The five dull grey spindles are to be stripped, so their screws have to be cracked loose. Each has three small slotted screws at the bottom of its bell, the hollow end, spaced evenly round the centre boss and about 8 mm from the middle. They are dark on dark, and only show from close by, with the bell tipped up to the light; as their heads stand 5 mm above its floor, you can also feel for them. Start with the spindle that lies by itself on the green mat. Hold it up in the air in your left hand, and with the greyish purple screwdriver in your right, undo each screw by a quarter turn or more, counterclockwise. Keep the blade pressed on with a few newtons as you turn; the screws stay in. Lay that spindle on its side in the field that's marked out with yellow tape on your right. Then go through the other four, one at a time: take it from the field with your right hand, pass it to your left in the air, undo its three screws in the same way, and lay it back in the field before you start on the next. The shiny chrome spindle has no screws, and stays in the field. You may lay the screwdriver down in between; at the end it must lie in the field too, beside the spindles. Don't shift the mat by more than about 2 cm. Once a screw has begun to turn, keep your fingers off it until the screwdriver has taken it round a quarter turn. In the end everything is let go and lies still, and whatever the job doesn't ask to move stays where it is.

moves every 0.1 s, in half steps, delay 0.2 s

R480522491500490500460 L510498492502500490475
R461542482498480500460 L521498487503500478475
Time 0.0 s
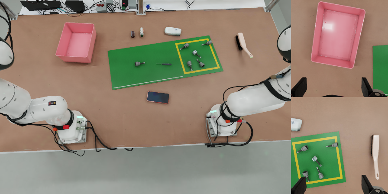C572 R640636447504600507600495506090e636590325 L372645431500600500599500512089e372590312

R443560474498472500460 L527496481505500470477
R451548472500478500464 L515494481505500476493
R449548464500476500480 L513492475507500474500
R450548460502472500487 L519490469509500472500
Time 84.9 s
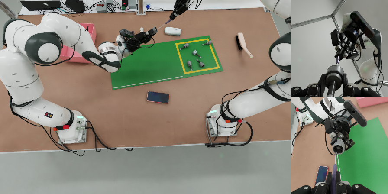C572 R537648406446577467495537593010e626590322 L516662400582446517457421456032e400609338

R484502497
R484504495
R486502493
R490500490
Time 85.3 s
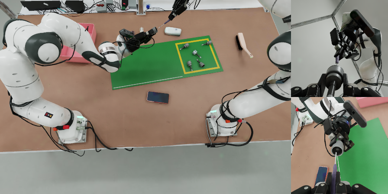C572 R535648407446577466495537593010e625590323 L516662400582446517457421456032e400609338

R493500488
R495500488
R495502488
R497502488
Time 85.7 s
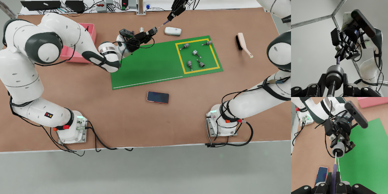C572 R534649406447577466494537593010e625590323 L516662400582446517457421456032e400609338

R497504488
R496504490
R498506490
R498506490
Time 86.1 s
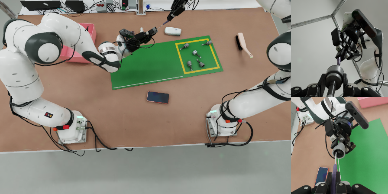C572 R533649406447577466494537593010e625590323 L516663400582446517457421456032e400609338

R498506490
R498506490
R498504490
R498502490
R500498490
R500494490
R500492492
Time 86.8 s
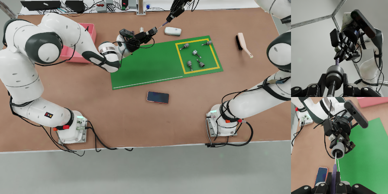C572 R533650405447577466495537593010e625590323 L516663400582446517457421456032e400609338

R500492494
R500494498
hold
hold
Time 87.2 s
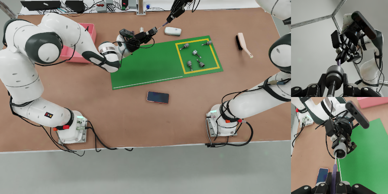C572 R533650404446577466495537593010e625590322 L516663400582446517457421456032e400609338

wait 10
R498504502
R498504502
R498504502
R498504502
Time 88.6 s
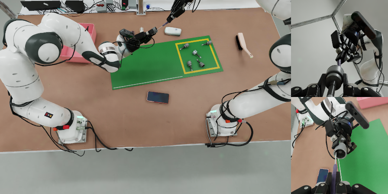C572 R533650404445577466496537593010e625590321 L516663400582446517457421456032e400609338

R496502502
R496502502
R496502502
R494502502
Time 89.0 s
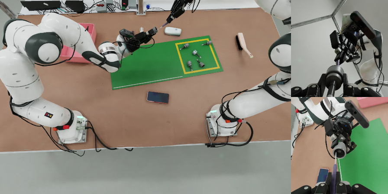C572 R533651404445577466496538592010e625590322 L516663400582446517457421456032e400609338

R494502500
R494502500
R494500500
R494500500
R494500500
R494500500
R496500502
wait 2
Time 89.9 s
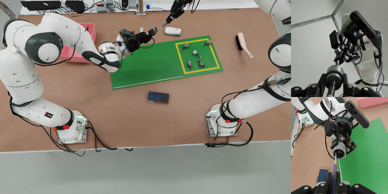C572 R533651404445577466496538592010e625590322 L516663400582446517457421456032e400609338

R504496502
R508494502
R512488502
R516484503
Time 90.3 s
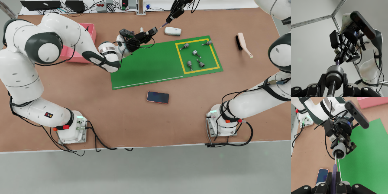C572 R533651405445577466495537593010e625590322 L516663400582446517457421456032e400609338

R514482503
R514482501
R512486499
R510488496
R510490496
R508492496
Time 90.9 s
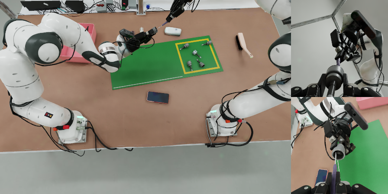C572 R533650405445577467495537593010e625590322 L516663400582446517457421456032e400609338

R508492496
R506494494
R506494494
R506496494
R506496494
R504498494
R504498494
R504498494
R506498496
R506498496
R506498496
R506498496
R506498496
R506498496
R506498498
R504498498
R504498500
R502498500
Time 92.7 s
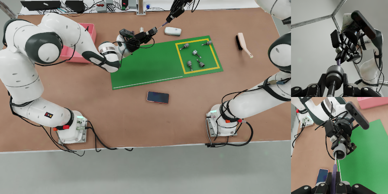C572 R533650405445577466495537593010e625590322 L516663400582446517457421456032e400609338

R502498498
hold
hold
hold
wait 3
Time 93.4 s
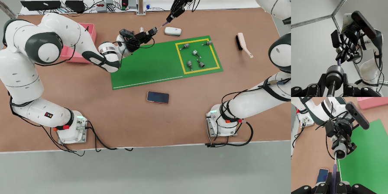C572 R533650404445576466495537593010e625590322 L516663400582446517457421456032e400609338

R500502500
R500504502
R500506502
R498506500
R498508500
R498508500
R496510500
R496510502
R494510502
R494510502
R494508502
R494508502
R494508502
R494506502
R494506504
R494504504
R496504504
R498502504
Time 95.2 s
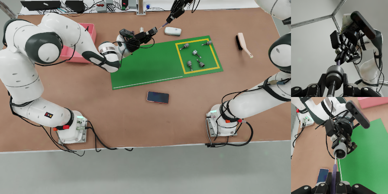C572 R533651404445577466495538592010e625590322 L516663400582446517457421456032e400609338

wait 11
R498502502
R496502502
R496502502
R494504502
R494504502
R492504502
R492504500
R492504500
R492504500
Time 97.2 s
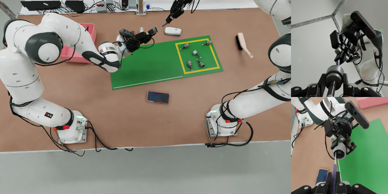C572 R532651405445577466495537593011e625590322 L515663400582446517457421456032e400609338

R492504500
R492504500
R492504500
R494502500 L500498498
R494502500 L500498498
R494502500
R494502500
R504496500
R514488503
R520484503
R526482505
R524480503
R520480501 L498504504
R516482499 L498506504
R512484499 L498506504
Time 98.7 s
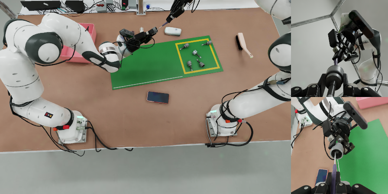C572 R533651405445577467496537593010e625590322 L516662400582445516456422456032e400609338

R510486498 L498506504
R506488496 L498506504
R506490496 L498506504
R506490496 L498506504
R504490494 L498506502
R504490494 L498502502
R504492494
R504492494
R506492494
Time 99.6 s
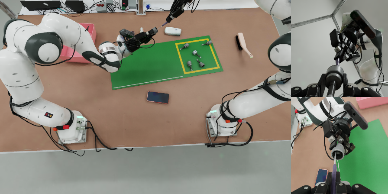C572 R533651405445577467495537593010e625590322 L516663400582446517457421456032e400609338

R506492494
R506492494
R506492494
R506492494
R506494494
R508496494
R508496496
R506498496
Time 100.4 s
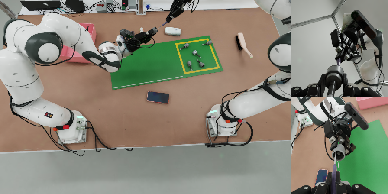C572 R532650405445577466495537593010e625590322 L516663400583446517457421456032e400609338

R506498498
R506498498
R506498498
R504498498
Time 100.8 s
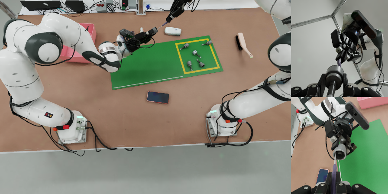C572 R533650405445576466495538593010e625590322 L516663400583446517457421456032e400609338

hold
hold
hold
R500504498
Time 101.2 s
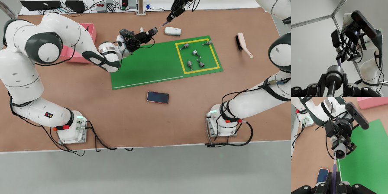C572 R533649405445577466495537593010e625590322 L516663400583446517457421456032e400609338

R500504498
R500504498
hold
hold
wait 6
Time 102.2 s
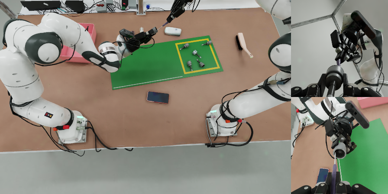C572 R533650404446577466495538592010e625590322 L516663400583446517457421456032e400609338

R498500502
R498502504
R496502504
R496504504
R496504504
R496506504
R494506504
R494506504
R494506504
R494506504
R496504504
R496504504
R496502504
R496502506
R496502504
R496502504
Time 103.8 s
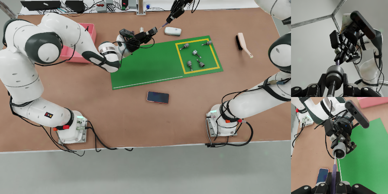C572 R533651404446577466495538593010e625590322 L516662400582446516457421456032e400609338

R498502502
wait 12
R502496502
R508492502
R512488502
R514482503
R512480502
R510480500
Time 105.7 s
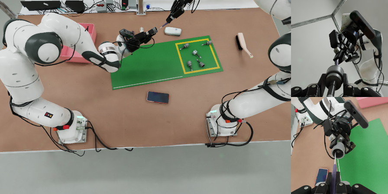C572 R533651405445577466495537593010e625590322 L516662400582446516457421456032e400609338

R506482496
R506484494
R504486494498500500490
R502488494
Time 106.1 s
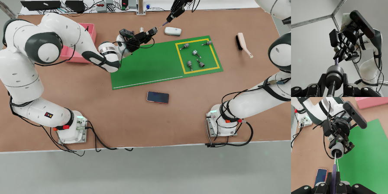C572 R533650406445577467496537593010e625590322 L516662400582446517457421456032e400609338

R502488492
R502490492
R500490492
R500492490
R500492490
R500494490
R500494492
R500494492
R500494492
R500494492
R500494492
R500494492
R500494492
R500494494
R500494496
R500494496
R500496498
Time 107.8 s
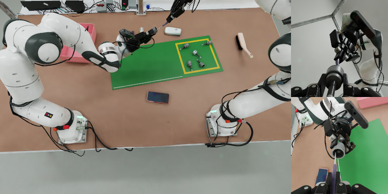C572 R533650405445577466495537593010e625590322 L516662400582446517457421456032e400609338

hold
hold
hold
hold
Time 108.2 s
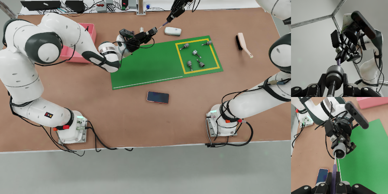C572 R533649405445577467495537593010e625590322 L516662400582446517457421456032e400609338

hold
R498502500
R498504500
R496506500
R496506500
R496508502
R496506502
R494508502
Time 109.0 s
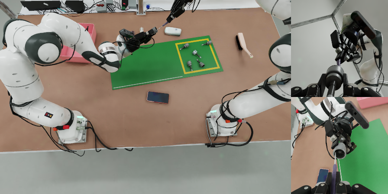C572 R533650404445577466496538593010e625590322 L516662400582446517457421456032e400609338

R494506504
R494506504
R494506504
R494506504
R494506504
R494506504
R494506504
R496506504
R496504504
R498502504
R498500504
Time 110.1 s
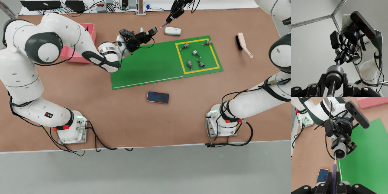C572 R533651404445577466496538592010e625590322 L516662400582446517457421456032e400609338

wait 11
R504496504
R510494504
R514490505
R516484505
R514484503
R512484499
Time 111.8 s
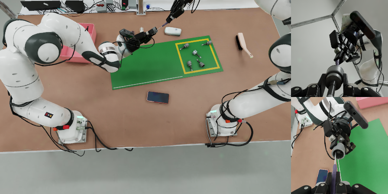C572 R533651405445577467496537593010e625590322 L516662400582446517457421456032e400609338

R510488496
R508490496
R506490496
R506492496
R504494494
R504496494
R504496494
R504496494
R504496494
R504498496
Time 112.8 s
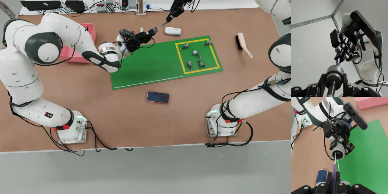C572 R533650405445577467496537593010e625590322 L516662400582446517457421456032e400609338

R504498494
R504498494
R504498494
R504498494
R504498494
R504498494
R504498496
R504498496
R504498498
R504498500
R504498500
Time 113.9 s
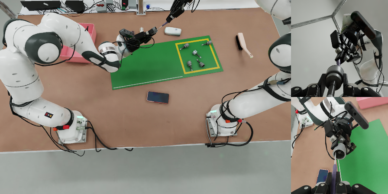C572 R533650404445577466496538593010e625590322 L515662400582446517457421456032e400609338

R504498500
R504498500
R504500500
R504500500
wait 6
R500500500
hold
R498502500
hold
R498504500
R496506500
R496506500
R496508500
R494508500
R494510500
R494508500
R494508500
R496508500
R496508500
R496508502
R496508502
R498508502
R498506504
R498504504
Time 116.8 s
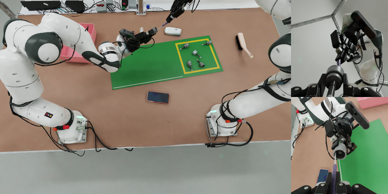C572 R533650404445576466495538592010e625590322 L516663400582446517457421456032e400609338

R498502504
hold
hold
hold
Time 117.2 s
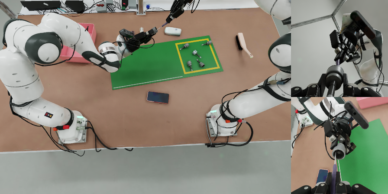C572 R533651405445577466496538593010e625590322 L516663400582446517457421456032e400609338

hold
R504496502
R510492502
R514488503
R516484503
R516482503
R514482501
R510482498
R508484496
R506486494
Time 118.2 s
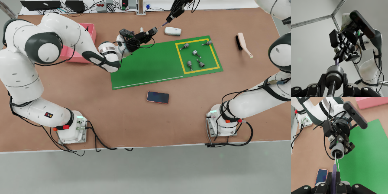C572 R533650405445577467496537593010e625590322 L516662400582446517457421456032e400609338

R506488494
R506490494
R504490494
R504492492
R504492492
R502494492
R502494494
R502494494
R504494494
R504494494
R504494494
R504494494
R504494494
R504494494
R504494496
R502496498
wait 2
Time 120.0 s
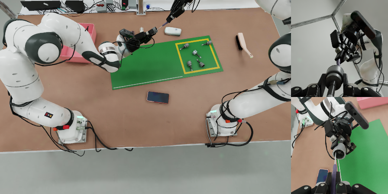C572 R533650405445576466495537593011e625590322 L516663400582446517457421456032e400609338

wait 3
R502504502
R500504502
R500506502
R498508502
R498508500
R496510500
R496510500
R496512500
R494512500
R494512500
R496510502
R496510502
R494510502
R494508502
R494504504
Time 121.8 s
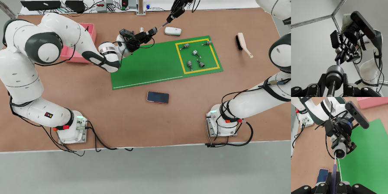C572 R533650404445576466495538593011e625590322 L516663400582446517457421456032e400609338

R494502504
R496500502
hold
hold
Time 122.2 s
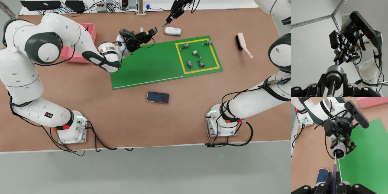C572 R533651404445576466495538592011e625590322 L516663400582446517457421456032e400609338

R504496502
R508492502
R512488502
R516482503
R516482503
R514480503
R512482501
R510484498
R508486498
R508488498
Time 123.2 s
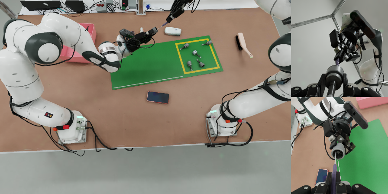C572 R533651405445577467496537593011e625590322 L516662400582446516457421456032e400609338

R506488498
R506490496
R506490496
R504492496
R504492496
R504494496
R504494496
R504494496
R504494496
R504494498
R504494498
R504494498
R504494498
R504494498
R504494498
R504496498
R504498498
R504500498
hold
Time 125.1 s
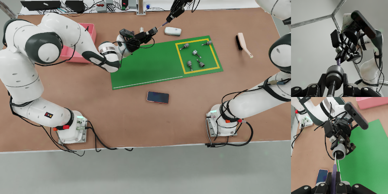C572 R533650405445577467496537593011e625590322 L516662400582446516457421456032e400609338

hold
hold
hold
hold
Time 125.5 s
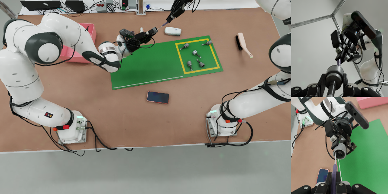C572 R533650404445577466496537593011e625590322 L516663400582446516457421456032e400609338

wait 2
R500502502
R498502502
R498504502
R498504502
R496506502
R496508502
R496508502
R494510502
R494510502
R492510502
R494510502
R494510502
R494510502
R494510502
R494510502
R494510502
R494506502
R496504502
hold
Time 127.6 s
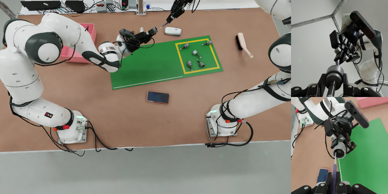C572 R533651404445577466496538592011e625590322 L516662400582446517457421456032e400609338

hold
hold
hold
hold
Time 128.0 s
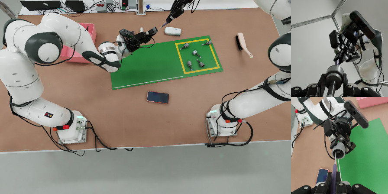C572 R533651405445577466496538592011e625590322 L516663400582446517457421456032e400609338

R504496500
R510492500
R512488501
R516484501
R516482501
R514480501
R510482498
R508484496
R506488496
R506490498
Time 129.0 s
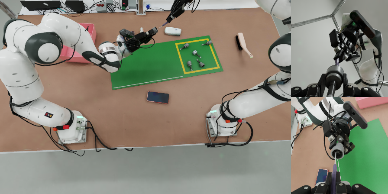C572 R533650405445577467496537593011e625590322 L516662400582446516457421456032e400609338

R504490496
R504490496
R504492496
R502494496
R502494496
R502496496
R502496496
R502496496
R502496496
R502496496
R502496496
R502496496
R502496496
R502496496
R502496496
R502496496
R502496496
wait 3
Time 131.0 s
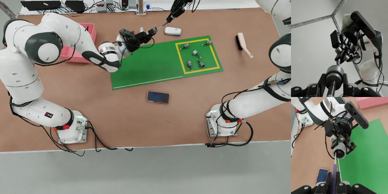C572 R533650405445577467496537593011e625590322 L516662400582446517457421456032e400609338

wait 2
R500502502
R498502504
R498504504
R498504504
R496506504
R496506504
R496508504
R494510504
R494510504
R492510504
R494510504
R494510504
R494508504
R494508504
R494508504
R494506506
R494506506
R496502506
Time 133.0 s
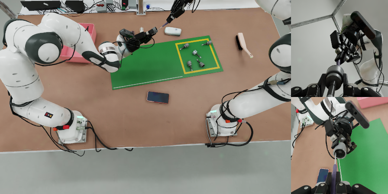C572 R533650404445577466495538592011e625590322 L516663400582446517457421456032e400609338

R496500504
R498498502
R498498502
hold
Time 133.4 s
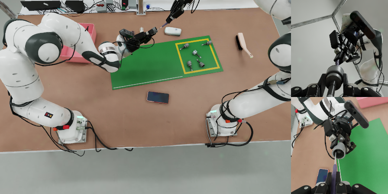C572 R533651405445577466496538593011e625590322 L515663400582446517457421456032e400609338

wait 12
R504494502
R508492502
R512488502
R516484501
R516486501
R516484501
R514486499
R514490499
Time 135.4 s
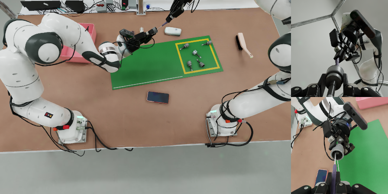C572 R532650405445577467496537593010e625590322 L516662400582446516457421456032e400609338

R512494497
R512498495
R510500492
R510500492
